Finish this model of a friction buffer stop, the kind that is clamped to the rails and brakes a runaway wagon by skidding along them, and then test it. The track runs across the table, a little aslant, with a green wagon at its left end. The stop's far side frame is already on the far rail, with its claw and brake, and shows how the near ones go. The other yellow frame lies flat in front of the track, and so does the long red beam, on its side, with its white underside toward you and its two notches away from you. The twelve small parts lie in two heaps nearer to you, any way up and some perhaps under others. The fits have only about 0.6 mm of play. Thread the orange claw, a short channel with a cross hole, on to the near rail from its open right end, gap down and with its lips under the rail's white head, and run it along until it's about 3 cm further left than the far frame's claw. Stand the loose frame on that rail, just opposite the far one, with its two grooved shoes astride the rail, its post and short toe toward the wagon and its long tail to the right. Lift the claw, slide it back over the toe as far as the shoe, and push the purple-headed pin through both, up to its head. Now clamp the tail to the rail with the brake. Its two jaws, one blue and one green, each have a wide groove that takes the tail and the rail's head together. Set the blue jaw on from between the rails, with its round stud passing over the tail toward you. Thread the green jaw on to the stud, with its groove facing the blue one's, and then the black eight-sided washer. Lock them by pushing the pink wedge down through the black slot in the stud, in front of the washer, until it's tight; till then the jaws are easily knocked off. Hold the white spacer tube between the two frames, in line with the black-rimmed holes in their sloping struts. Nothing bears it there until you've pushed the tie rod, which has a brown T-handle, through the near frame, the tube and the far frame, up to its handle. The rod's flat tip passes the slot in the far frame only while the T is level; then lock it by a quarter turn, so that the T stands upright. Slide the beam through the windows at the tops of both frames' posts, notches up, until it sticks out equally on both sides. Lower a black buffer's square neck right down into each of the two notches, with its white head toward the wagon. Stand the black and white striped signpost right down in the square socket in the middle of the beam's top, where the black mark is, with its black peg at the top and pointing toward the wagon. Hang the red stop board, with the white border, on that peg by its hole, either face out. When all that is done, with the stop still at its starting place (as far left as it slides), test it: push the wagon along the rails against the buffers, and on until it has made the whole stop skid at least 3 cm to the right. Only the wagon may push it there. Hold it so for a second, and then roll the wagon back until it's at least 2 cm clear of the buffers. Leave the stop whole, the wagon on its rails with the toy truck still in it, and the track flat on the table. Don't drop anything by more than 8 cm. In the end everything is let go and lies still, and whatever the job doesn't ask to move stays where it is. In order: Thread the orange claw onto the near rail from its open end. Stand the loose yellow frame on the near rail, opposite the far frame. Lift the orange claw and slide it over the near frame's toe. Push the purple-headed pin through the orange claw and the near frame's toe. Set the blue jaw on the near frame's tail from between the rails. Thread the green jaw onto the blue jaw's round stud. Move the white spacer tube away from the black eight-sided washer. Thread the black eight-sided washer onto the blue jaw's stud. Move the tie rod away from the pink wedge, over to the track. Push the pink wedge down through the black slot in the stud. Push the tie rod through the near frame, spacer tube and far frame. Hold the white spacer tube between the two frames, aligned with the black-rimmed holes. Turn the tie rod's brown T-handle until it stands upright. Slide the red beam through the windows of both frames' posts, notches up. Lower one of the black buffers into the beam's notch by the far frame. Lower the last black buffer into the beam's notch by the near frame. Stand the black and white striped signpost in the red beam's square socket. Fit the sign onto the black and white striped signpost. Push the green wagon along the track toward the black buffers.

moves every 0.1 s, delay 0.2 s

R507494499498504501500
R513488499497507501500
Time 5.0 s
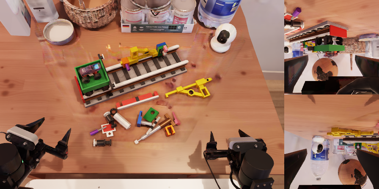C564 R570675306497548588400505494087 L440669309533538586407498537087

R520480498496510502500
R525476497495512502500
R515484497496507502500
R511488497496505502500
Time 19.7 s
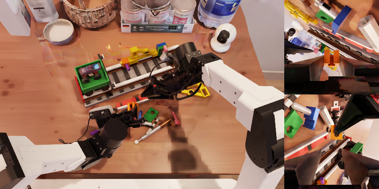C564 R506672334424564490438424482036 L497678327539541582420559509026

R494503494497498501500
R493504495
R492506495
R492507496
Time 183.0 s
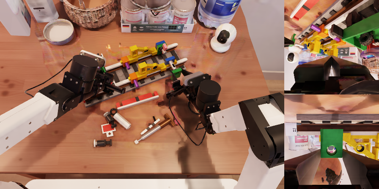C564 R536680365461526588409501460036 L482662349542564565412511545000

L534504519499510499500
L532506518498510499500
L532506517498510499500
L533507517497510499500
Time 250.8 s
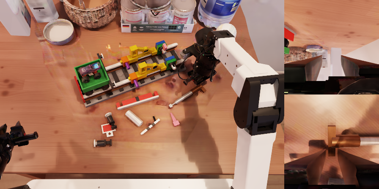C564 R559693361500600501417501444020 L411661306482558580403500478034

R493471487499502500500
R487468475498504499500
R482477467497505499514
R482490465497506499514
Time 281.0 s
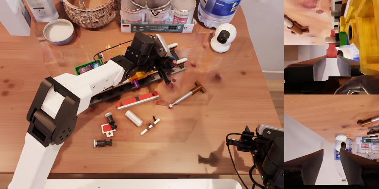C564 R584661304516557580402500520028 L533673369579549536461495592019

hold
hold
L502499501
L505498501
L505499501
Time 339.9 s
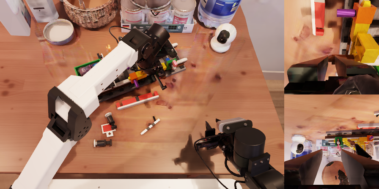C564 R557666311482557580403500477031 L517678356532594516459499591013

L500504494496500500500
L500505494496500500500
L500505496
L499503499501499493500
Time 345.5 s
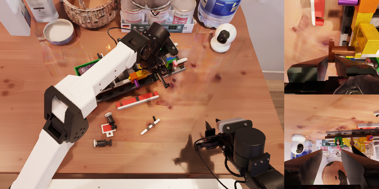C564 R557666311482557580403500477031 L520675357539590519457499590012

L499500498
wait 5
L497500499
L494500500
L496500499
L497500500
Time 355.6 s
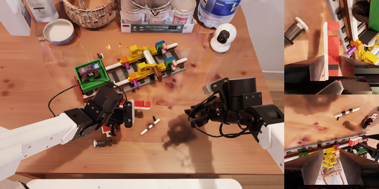C564 R538665320442574535423466446027 L487682332538571559499437577026

R467503506493485507500 L500493502513503496490
R474504503494488506500 L500495501510502497490
R476504501494489506500 L502493503506501498490
R473504502493488506500 L502493503503499498490
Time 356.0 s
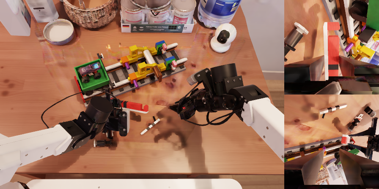C564 R527666324433571520435457438027 L486682331543562566500427568026

R474505501493488506500 L501496502
R479506499494490506500 L501496502
R483506498495492505500 L501497502
R485506498495493504500 L501497502
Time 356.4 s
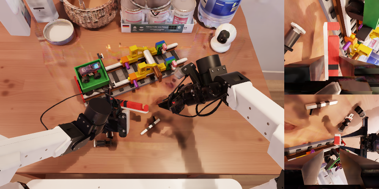C564 R518667326427568506446448433027 L486681332543560567500425566026

R487504498496494504500 L501498501
R490504497497495503500
R492504497497496502500
R492505497498498502500
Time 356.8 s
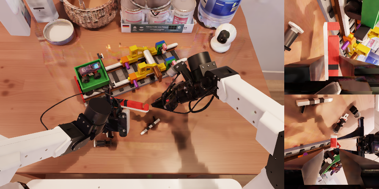C564 R513669327424565499453444432027 L487681332544559568499424565026

R492506497
R492506497
R495505497
R498504497
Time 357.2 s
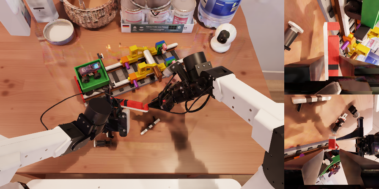C564 R510670327423564497455443431027 L487680332544559568499424565026

R499504497
R499504497
R499504497
R499504497
R499502498
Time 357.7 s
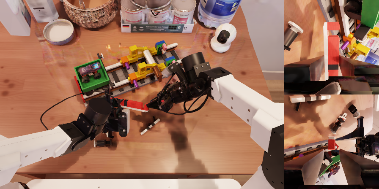C564 R510670327423564497455443431027 L487680332544559568499424565026

hold
hold
hold
hold
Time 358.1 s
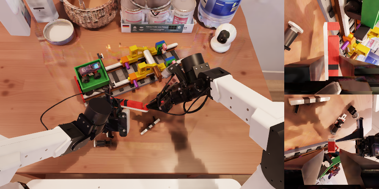C564 R509671327423563496456442432027 L487680332544559568499424565026

R497504499
R493508498499499500500
R491509498
R492508500
R492506501
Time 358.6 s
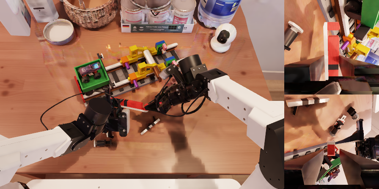C564 R508673326423563494456441432027 L487680332544559568499424565026

R493506501
R496504501501501500478
R499502502501501499479
R500500502500500500491
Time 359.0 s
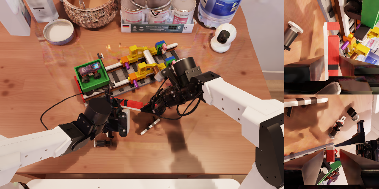C564 R505675325423563494457441432021 L487680332544559568499424565026

R500500501500500500493
R500500501500500500493
R500500501500500500493
L500500500500501500514
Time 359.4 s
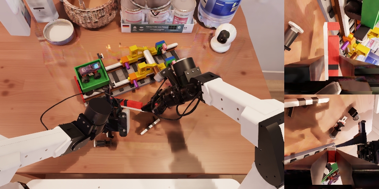C564 R505676326423563494457441432013 L487680332543559568499424565026

L500500500500501500509
L501500499500501500505
hold
hold
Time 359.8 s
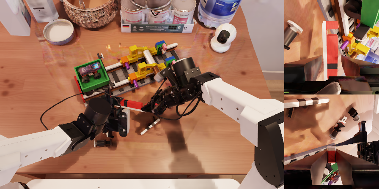C564 R505676326423563494456441432013 L487680332544558568499424565035

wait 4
L497498496
L495495492
L495494491
L496496493
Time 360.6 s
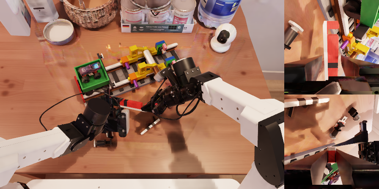C564 R505676326423563494457441432013 L486679331544558568499424565034

L497499496
L496499496
L496497495
L496496495
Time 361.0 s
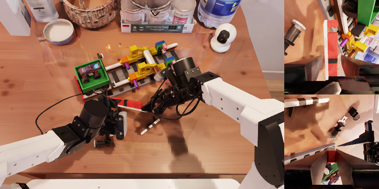C564 R505676326423563494456441432013 L485678329545558568499424565034

L496497495
L496499497
L498500499
hold
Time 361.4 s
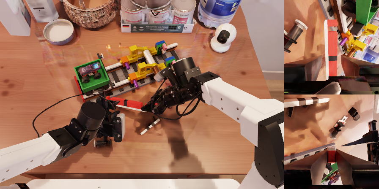C564 R505676326423563494456441432013 L484676327545558568500424565034

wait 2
R505491496501501499490 L495497496499498499500
R510483492502501498490 L491493491
R517480486507504494490 L484492488497492495500
R521484483511506489490 L478493487495486492500
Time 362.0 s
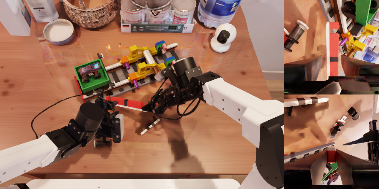C564 R506673325423563495456441432013 L483675326544558568499424565034

R521488485513509488490 L473494489493481490500
R521491487513510489490 L470495491493480490500
R520495491514512490490 L468496491494480490500
R518496495515513491490 L468496490494481489500
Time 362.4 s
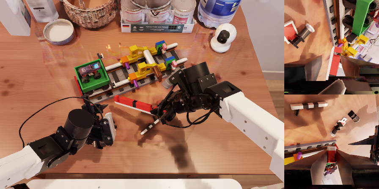C564 R513666319431571510446457428013 L475671321539558572480429568034

R515499498516514493490 L468496491495481489500
R514500501516515495490 L467497491495481489500
R512502504516516497490 L466497491495481489500
R511503507517517498490 L466496491496481488500
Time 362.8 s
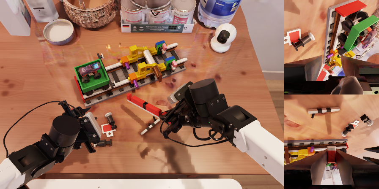C564 R519665315442574533432478430013 L463669318529558576455438564034

R508505510517517500490 L466497491496481488500
R506505513517517502490 L466497491497481489500
R503507517517518504490 L466497491497481489500
R501508519517518505490 L466496491497481489500
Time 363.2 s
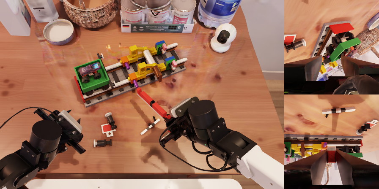C564 R523669316453568557420494440013 L451667315519557580432449553034

R498509524514516506490 L467496491498481488500
R494508528512513506490 L468496491499482488500
R494503524509508505490 L469495492499482488500
R495499519506505504490 L470496492499483488500
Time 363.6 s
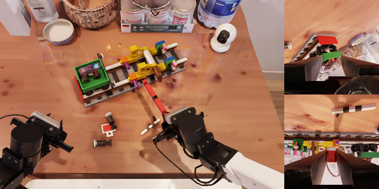C564 R522675322463556574411501455013 L437665312507558581415461535034

R498496512503503503490 L471495492501483487500
R500495507502503502490 L472494492501483488500
R501495503502502502490 L484495495501490492500
R501497502 L487495496501491493500
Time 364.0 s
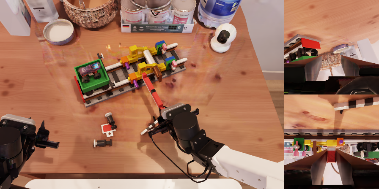C564 R520677327465551578409501458013 L425664309496558581404476513034

R501497502 L485495496502490492500
R502498501 L484495497502490493500
R502499501 L488495497502491493500
R502499501 L490495498502491494500
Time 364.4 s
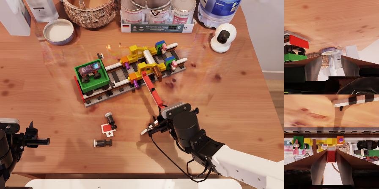C564 R520676328464550579409500459013 L418663308490559580401485498034

L491495498502492495500
L491496498502493495500
L493496499502495496500
L494496499502495497500
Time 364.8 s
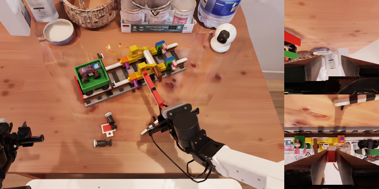C564 R521676328465550579409500460013 L414662307485559580401493487034

L494495499502495497500
L493495498502495497500
L496496499502497498500
L499497500
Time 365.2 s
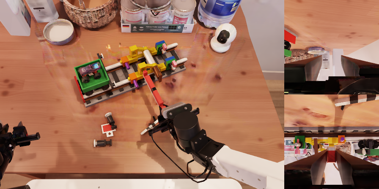C564 R521676328465550580408500460013 L412662306482559579402498480034

L500497501
L500497501
L499497501
L499497501
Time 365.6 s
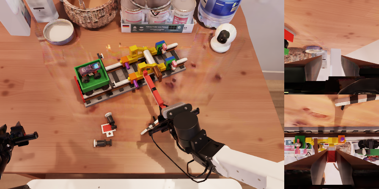C564 R521676328465549580408500460013 L411662306482558579403500477034

L500497501
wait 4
R497499503501500499490
R495498506501501498490
R495498505
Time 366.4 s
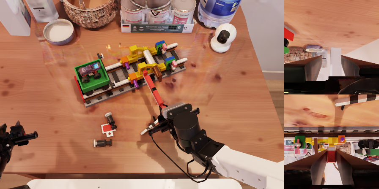C564 R521676328465550580408500460013 L411661306482558580403500478034

R496498505
R497500506
R497500506
R496499506
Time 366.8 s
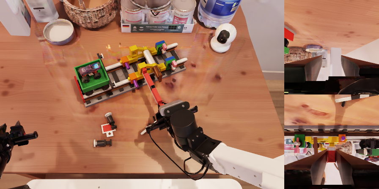C564 R520676330467549580408501461013 L411661306482558580403500478034

R496499507
R497499506
R498498504
R499499502
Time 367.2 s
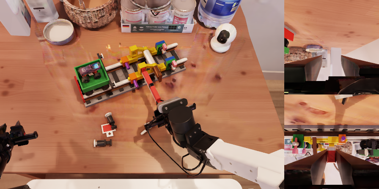C564 R519676332467550580408501461013 L411661306482558580403500478034

R499499502
R499498502
R499498502
hold
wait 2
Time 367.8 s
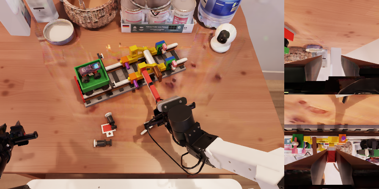C564 R518676333467550580408502461013 L411661306482558580403500478034

R497499505
R495500510
R496500507
R497499506
R497499507
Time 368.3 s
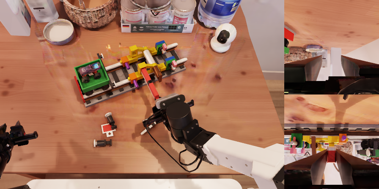C564 R517676335467550580408502461013 L411661306482558580403500478034

R496499508
R497499507
R497500506
R497500507
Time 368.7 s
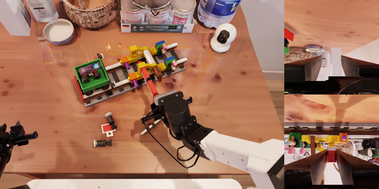C564 R516676337467550580408502461013 L411661306482558580403500478034

R497499507
R498500504
R499500502
hold
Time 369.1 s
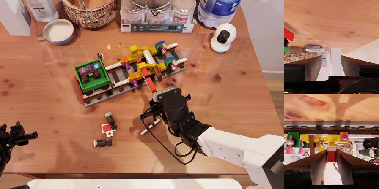C564 R515676340467550580408502461013 L411661306482558580403500478034

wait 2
R497499506
R494499512
R492499515
R493499515
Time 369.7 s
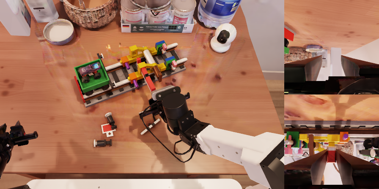C564 R514676342467550580408502461013 L411661306482558580403500478034

R495499510
R496499507
R496499507
R497499505
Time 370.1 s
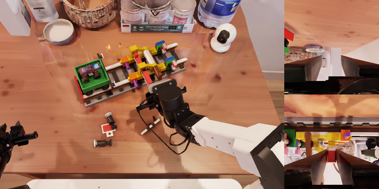C564 R512676346467550580408502461014 L411661306482558580403500478034

R497499505
R497499506
R497499505501500500490
R497499505
